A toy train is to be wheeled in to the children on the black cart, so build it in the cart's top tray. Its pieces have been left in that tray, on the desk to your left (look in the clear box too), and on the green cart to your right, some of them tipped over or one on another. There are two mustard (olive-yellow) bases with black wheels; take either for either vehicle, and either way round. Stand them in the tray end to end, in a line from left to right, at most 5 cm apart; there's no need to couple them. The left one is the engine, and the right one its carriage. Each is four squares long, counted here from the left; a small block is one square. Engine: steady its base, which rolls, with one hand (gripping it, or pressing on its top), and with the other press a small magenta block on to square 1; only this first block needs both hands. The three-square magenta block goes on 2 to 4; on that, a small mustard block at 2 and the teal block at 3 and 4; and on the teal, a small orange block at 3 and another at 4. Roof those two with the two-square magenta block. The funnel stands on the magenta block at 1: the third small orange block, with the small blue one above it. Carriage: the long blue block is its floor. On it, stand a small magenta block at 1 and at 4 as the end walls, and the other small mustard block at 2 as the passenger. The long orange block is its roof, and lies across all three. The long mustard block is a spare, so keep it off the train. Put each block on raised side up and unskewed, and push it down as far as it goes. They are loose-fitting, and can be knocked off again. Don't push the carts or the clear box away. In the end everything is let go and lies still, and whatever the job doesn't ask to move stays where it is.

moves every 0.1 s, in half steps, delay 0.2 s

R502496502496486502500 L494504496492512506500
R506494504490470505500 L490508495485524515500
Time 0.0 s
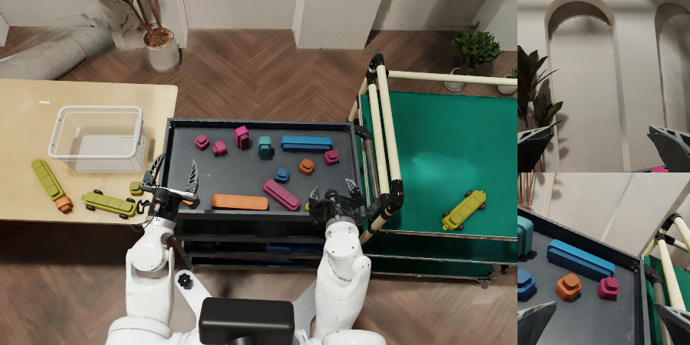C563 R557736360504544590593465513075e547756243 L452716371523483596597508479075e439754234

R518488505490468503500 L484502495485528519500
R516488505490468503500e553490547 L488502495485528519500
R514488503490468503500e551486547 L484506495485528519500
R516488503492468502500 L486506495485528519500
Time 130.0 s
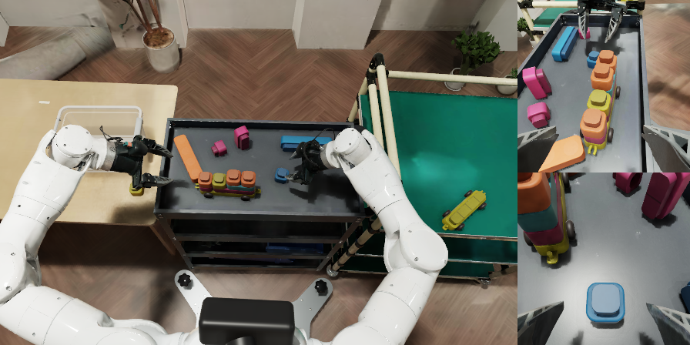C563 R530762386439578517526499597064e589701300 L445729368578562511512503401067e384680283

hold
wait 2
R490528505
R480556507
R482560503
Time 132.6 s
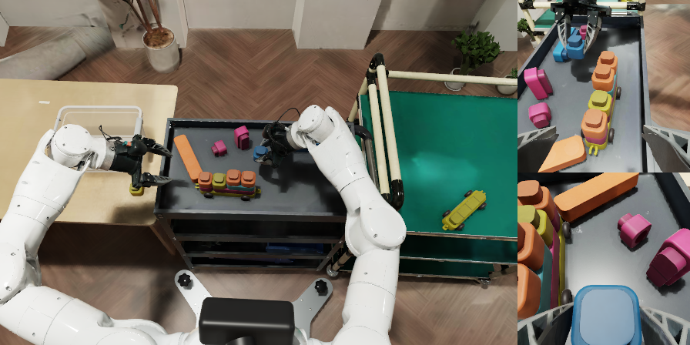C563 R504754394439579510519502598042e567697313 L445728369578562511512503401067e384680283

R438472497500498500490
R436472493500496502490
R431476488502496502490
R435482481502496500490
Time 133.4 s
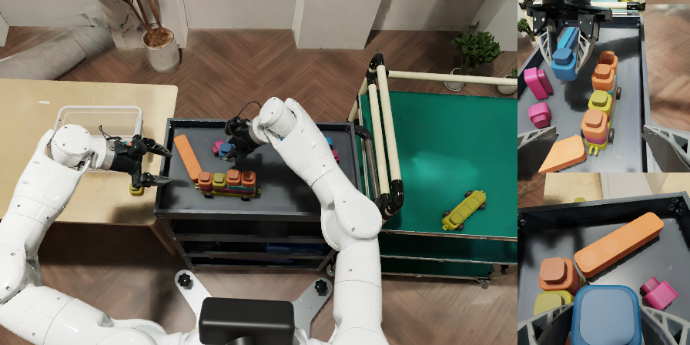C563 R478745389439579507513502599042e554694316 L445728369578562511512503401067e384680283

R464504472500496502490e496524496
R475508477e500524496
R477516479500498502490
R479518477
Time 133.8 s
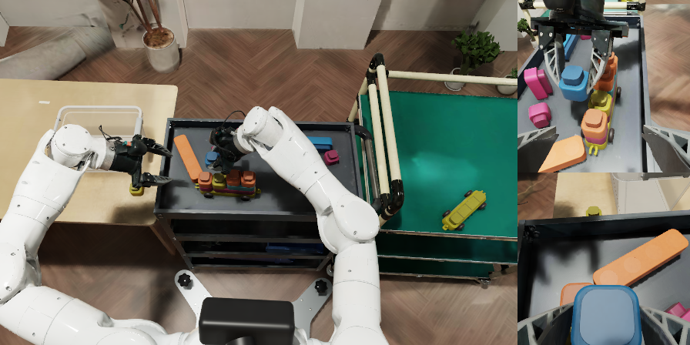C563 R469746383439579506511500599042e554698315 L445728369578562511512503401067e384680283

R485516483502498500490
R489512487
R491510488
R493508490
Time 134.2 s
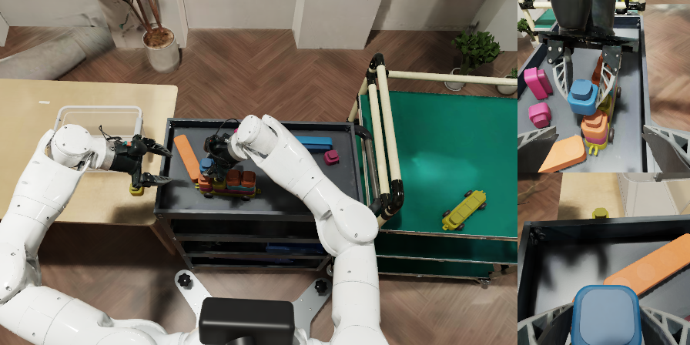C563 R465749379438579506509499600042e554701315 L445728369578562511512503401067e384680283

R494508492500498500490
R494506494
R494508492
R494508492
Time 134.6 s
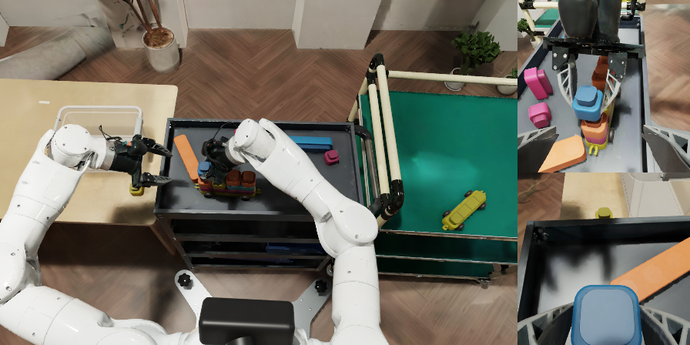C563 R463751378438579506508499600042e554702314 L445728369578562511512503401067e384680283

R496506494
hold
hold
hold
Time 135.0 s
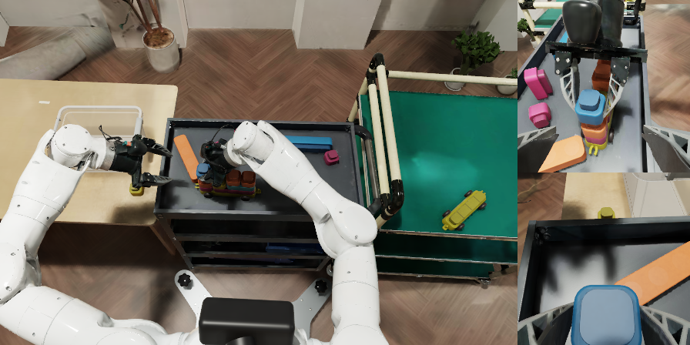C563 R462752377438579506508499600042e554703314 L445728369578562511512503401067e384680283

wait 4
R500506500
R500510500502498498490
R500516500
R500518500
R502518500
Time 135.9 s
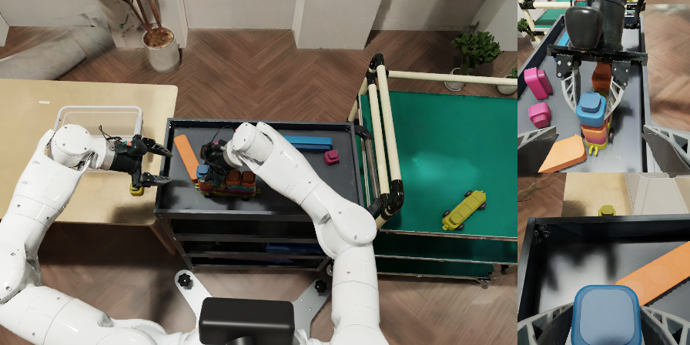C563 R462753376439579506507498600042e554703314 L445728369578562511512503401067e384680283

R502510500
R500508502
R500512502
R502514500
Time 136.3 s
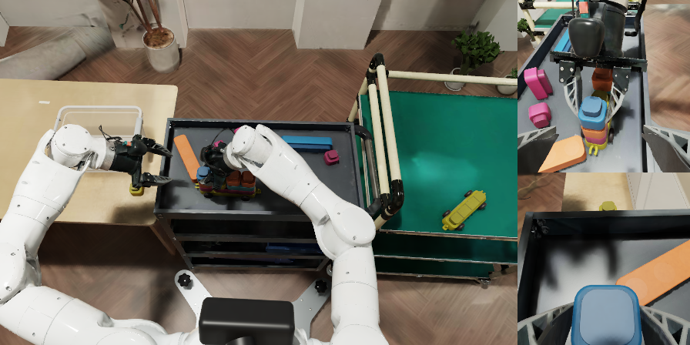C563 R462756376439579506507498600042e554704314 L445728369578562511512503401067e384680283

R502514500
R502510502
R502506502
R502506502
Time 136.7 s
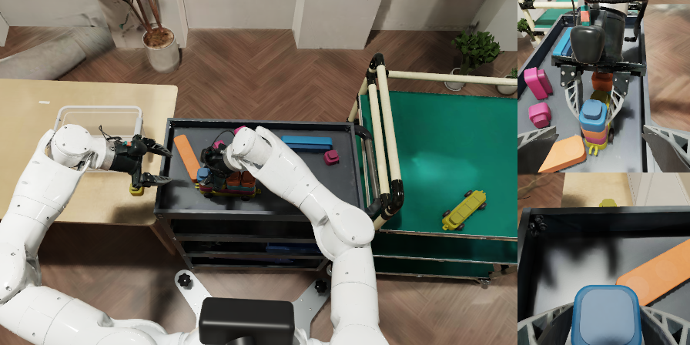C563 R462758376439579506507498600042e553705314 L445728369578562511512503401067e384680283

R502506500
R502506500
R502504500
R502504500
R502504500
R502504500
R502504500
R502504500
R502504500
R502504500
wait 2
R502502500500502500516
R502502500500502500516
R502502500498500500514
